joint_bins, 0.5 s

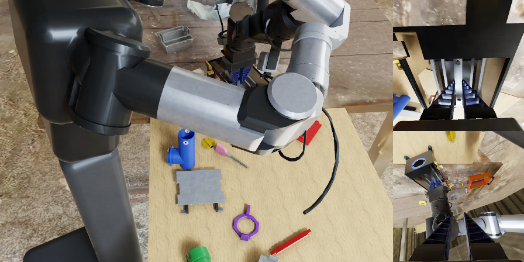R joints -71 -57 40 -93 -116 74 66, 382 -14 343, -11 69 -72, -94 17 31, 28. L joints -77 29 -64 -52 76 79 -39, 471 95 83, 0 0 -100, 100 -1 0, 18. Camera -108 -718 895, 32 61 -73, 89 -46 0

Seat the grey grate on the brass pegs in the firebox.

128 128 128 128 128 128 128 70 129 126 128 131 127 126 130 0
